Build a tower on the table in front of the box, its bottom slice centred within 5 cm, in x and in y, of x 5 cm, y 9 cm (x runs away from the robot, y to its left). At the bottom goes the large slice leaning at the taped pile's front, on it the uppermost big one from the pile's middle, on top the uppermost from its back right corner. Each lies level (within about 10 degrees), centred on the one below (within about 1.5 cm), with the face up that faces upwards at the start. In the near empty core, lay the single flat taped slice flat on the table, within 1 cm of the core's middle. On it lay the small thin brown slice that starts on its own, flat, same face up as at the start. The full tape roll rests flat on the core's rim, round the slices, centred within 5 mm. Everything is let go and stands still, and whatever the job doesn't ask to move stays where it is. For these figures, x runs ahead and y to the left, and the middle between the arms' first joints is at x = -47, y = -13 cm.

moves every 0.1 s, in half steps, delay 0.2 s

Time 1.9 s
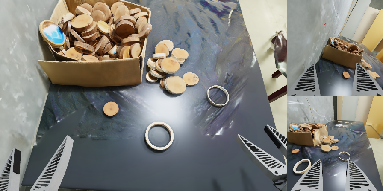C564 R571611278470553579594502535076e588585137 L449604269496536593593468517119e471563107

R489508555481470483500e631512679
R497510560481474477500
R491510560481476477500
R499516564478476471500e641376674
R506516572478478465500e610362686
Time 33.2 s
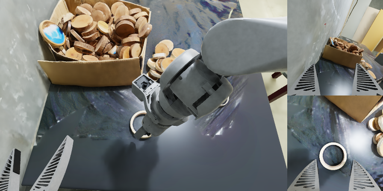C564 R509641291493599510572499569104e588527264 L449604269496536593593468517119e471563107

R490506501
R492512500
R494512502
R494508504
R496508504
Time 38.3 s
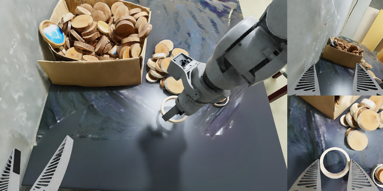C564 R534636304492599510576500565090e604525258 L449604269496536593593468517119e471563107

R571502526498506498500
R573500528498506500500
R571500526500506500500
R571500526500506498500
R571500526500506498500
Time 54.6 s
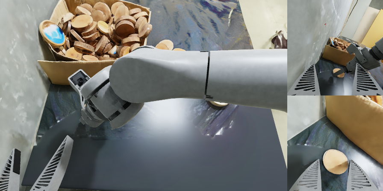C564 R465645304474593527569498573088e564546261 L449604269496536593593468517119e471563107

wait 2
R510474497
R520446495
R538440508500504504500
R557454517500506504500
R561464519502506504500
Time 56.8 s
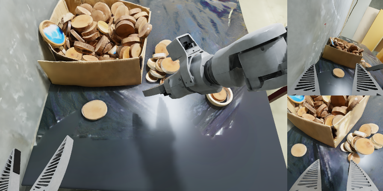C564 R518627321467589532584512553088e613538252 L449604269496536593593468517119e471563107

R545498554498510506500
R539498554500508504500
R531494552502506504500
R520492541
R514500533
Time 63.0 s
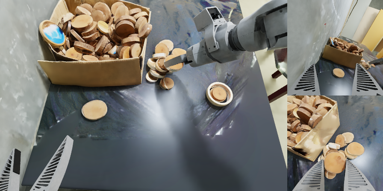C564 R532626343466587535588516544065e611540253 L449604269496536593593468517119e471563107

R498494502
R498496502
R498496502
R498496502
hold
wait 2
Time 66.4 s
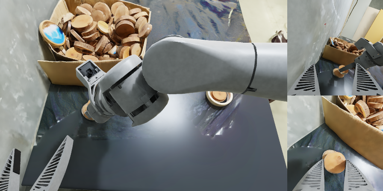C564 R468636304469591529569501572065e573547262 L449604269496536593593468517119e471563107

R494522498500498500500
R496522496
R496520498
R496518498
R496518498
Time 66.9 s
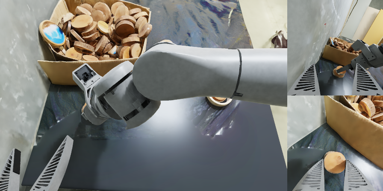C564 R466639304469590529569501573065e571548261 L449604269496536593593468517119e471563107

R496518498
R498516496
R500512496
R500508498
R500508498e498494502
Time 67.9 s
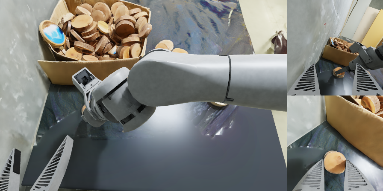C564 R465642304469591529569501573065e570548261 L449604269496536593593468517119e471563107

R500500500500500500514
R500500500500500500509
hold
hold
hold
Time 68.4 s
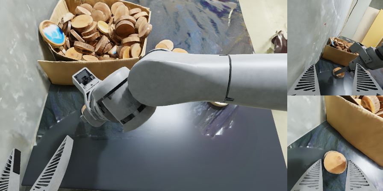C564 R465642304469591529569501573077e572547261 L449604269496536593593468517119e471563107

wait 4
R512474497500500500510
R524446495500500500510
R548448511502502502505
R565466517502504504500
R573476520500506504500
R573482526500508504500
R575490526500508504500
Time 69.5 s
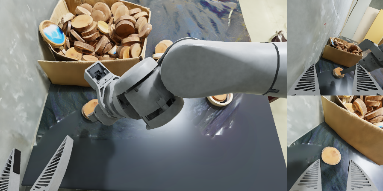C564 R476633303467590528570503572086e583544262 L449604269496536593593468517119e471563107

R575492524502508504500
R547494519502506504500
R547496519500506504500
R561496521500506506500
R575496524500508506500
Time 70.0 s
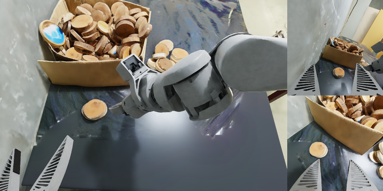C564 R491632307466589529573506568086e598543258 L449604269496536593593468517119e471563107

R549498515500506502500
R547498521500506502500
R559498529500506504500e544512472
R572496538500510506500e550514467
R551506517498506504500
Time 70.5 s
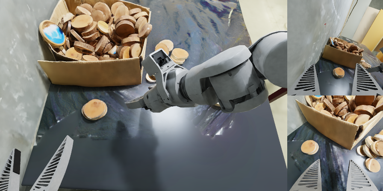C564 R504630313463588531576509564086e608543254 L449604269496536593593468517119e471563107

R547504525500506504500
R550496539500508504500
R563496551500510504500
R542498534502506502500
R538496540502506504500
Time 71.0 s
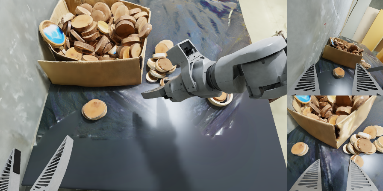C564 R517630320461586532579514559086e615544249 L449604269496536593593468517119e471563107

R541492552500508506500
R555494565500510504500
R536496542500506502500
R534494544500506504500e498510500
R539492556500508504500e494512502
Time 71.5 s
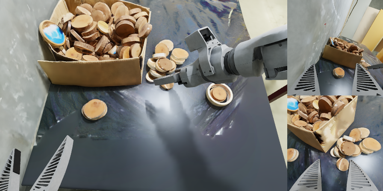C564 R525630331460585534582517555086e617543248 L449604269496536593593468517119e471563107

R551504559498510504500
R530504536
R532500540500504502500
R537496552500506504500
R547494563500508504500
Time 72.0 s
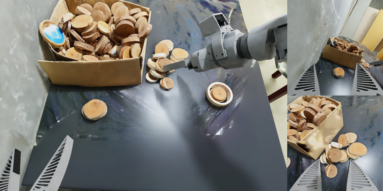C564 R533628342457583535584521551086e615544249 L449604269496536593593468517119e471563107

R528496538
R528504540500504500500
R533510548500504502500
R535508552500506502500
R526506541
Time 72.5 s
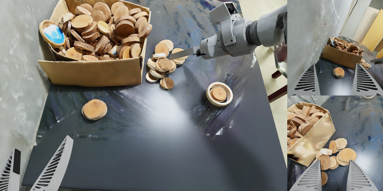C564 R541628355456582537585524547086e611544252 L449604269496536593593468517119e471563107

R514514529
R507520520500502500500
R503524514e478522505
R504526508e480522503
R502526500
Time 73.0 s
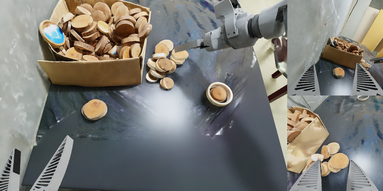C564 R544630363456581539586525545086e604546255 L449604269496536593593468517119e471563107

R502518502
R502514506
R504516504500502500500
R506518502
R506516504
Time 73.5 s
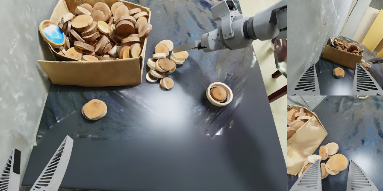C564 R544634364456581538586525545086e601548256 L449604269496536593593468517119e471563107

R504510502
R504508498
R506508498
R506508498
R506506498
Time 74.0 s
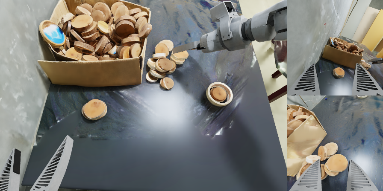C564 R544635364456581539586526544086e600549256 L449604269496536593593468517119e471563107

R504504498
R504504500
hold
hold
hold
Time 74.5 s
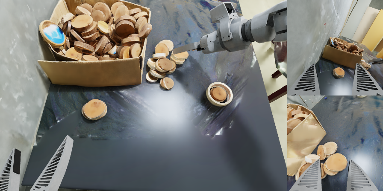C564 R545636364456581539586525544086e600549256 L449604269496536593593468517119e471563107

hold
R498504500500500500495
R498508502500500500495
R498510502
R496510502
R498508502
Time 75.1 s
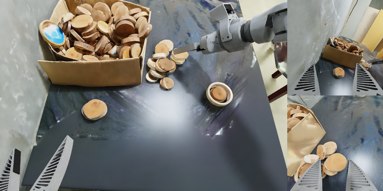C564 R544637364456581539586525544081e599550256 L449604269496536593593468517119e471563107

R498510502
R498510502
R496512502
R498508502
R498508502
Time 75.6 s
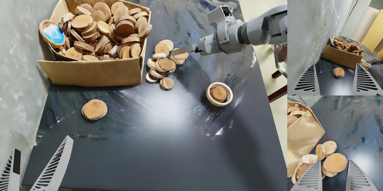C564 R544639365456581539586525544081e597551256 L449604269496536593593468517119e471563107

R498508504
R498508502
R498506502
R498506502
R498504500
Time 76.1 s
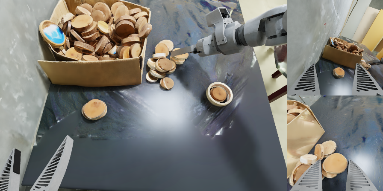C564 R543641365456581539586525544081e595552257 L449604269496536593593468517119e471563107

hold
hold
hold
hold
hold
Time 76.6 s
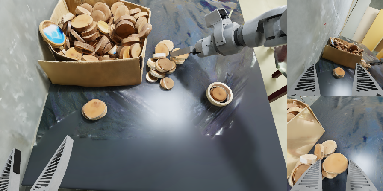C564 R543642365456581538586525544081e594552257 L449604269496536593593468517119e471563107

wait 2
R500500502500500500495
R500500502500500500495
R498500500500500500490
R500500500500500500490
R500500500500500500490
R500500500500500500495
R500500500500500500495
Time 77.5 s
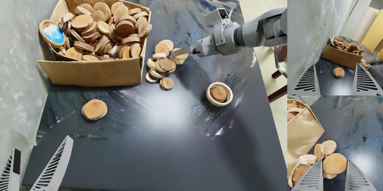C564 R543642366457581539586525544073e595552257 L449604269496536593593468517119e471563107

R504486496500500500495
R506472492500500500505
R510454493
R512444495
R510462501
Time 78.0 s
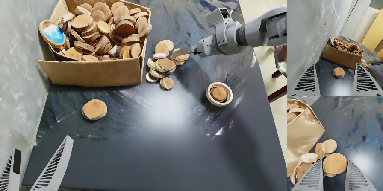C564 R544638364457582538586525544074e598551256 L449604269496536593593468517119e471563107

R504482504
R500492502
R500492502
R500492502
R498492504
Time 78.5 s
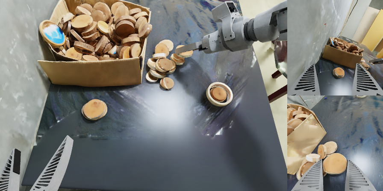C564 R545634363457582538586525544074e601548256 L449604269496536593593468517119e471563107

R498494502
hold
hold
hold
hold
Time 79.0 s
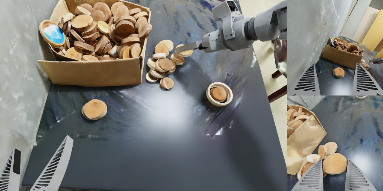C564 R545633363457581539586525544074e604547254 L449604269496536593593468517119e471563107

R505476484502498500500
R510454466502496498500
R499460450504496498500
R481476441506494498500
R473490436504494498500
R469500440504494498500
R461504440506492498500
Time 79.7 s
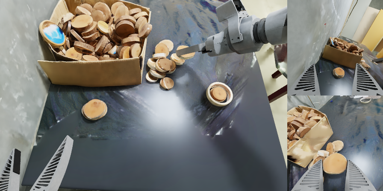C564 R542625351456581540584522549074e615546248 L449604269496536593593468517119e471563107

R457508438506492500500e526526469
R457508440506492500500e520526471
R462522432504492496500
R459516436504492496500
R472508460
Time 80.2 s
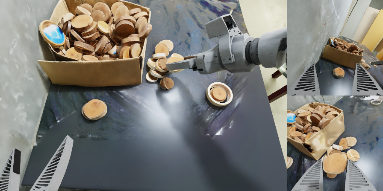C564 R531625337455579542581517556074e622549242 L449604269496536593593468517119e471563107

R470506462504494500500
R461506452506494498500
R453510441506492498500
R470510460502494500500
R468512464502494498500
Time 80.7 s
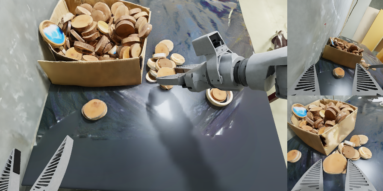C564 R521625325453577543578513561074e624551239 L449604269496536593593468517119e471563107

R454512459506492498500
R439512447506490498500e486532497
R436514453506490498500e478536503
R430518454506488498500
R428514458506490498500
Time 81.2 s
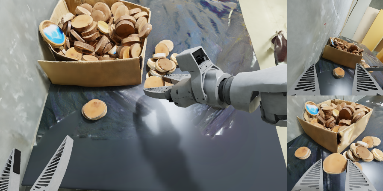C564 R511627317452576544574509567073e622555238 L449604269496536593593468517119e471563107

R453510473502494498500
R451510479502494498500
R439512481504492498500
R425512476506490498500
R453510483504494500500e468526508
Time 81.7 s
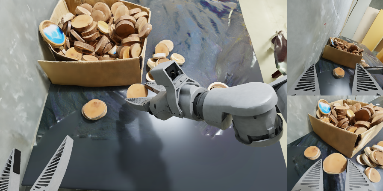C564 R496628311450575544570504572073e615560242 L449604269496536593593468517119e471563107

R451510485502494500500e466528506
R441514483504494498500
R425512480504492498500
R423516478504494498500
R431518482504494498500
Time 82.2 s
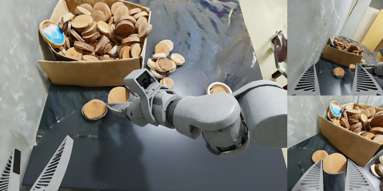C564 R482629308448573545566500576073e604565245 L449604269496536593593468517119e471563107

R439518481502494500500
R453514485
R469522488500498498500e468524494
R480528493e478524491
R486530491
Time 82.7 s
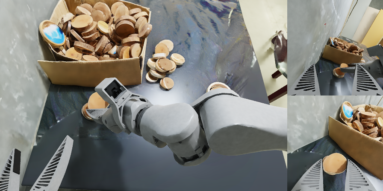C564 R469632305448572545563497578073e594569248 L449604269496536593593468517119e471563107

R488524491
R490522491
R492518494500498500500
R492518494
R492518494
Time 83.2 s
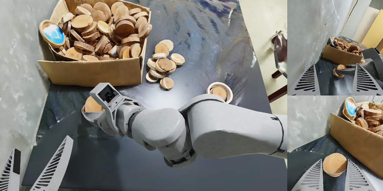C564 R467636305448573545563497578073e591572247 L449604269496536593593468517119e471563107

R492518494
R494516494
R496510494
R498508494
R498508496
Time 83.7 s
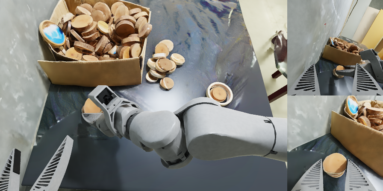C564 R466638304448572545562497578073e590573246 L449604269496536593593468517119e471563107

R498508496
R498506496
R498504496
R500504498
R500502498
hold
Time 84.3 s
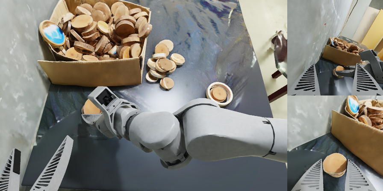C564 R465639304448573545562497578073e590573246 L449604269496536593593468517119e471563107

hold
R500500500500500500514
R500500500500500500514
R500500500502500500509
hold
hold
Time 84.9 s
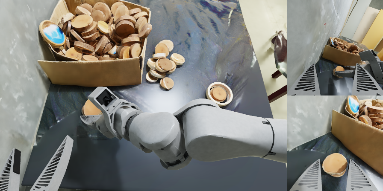C564 R465639304448572545562497578086e590573246 L449604269496536593593468517119e471563107

hold
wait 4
R508478492
R517454487
R527432481
R537424478
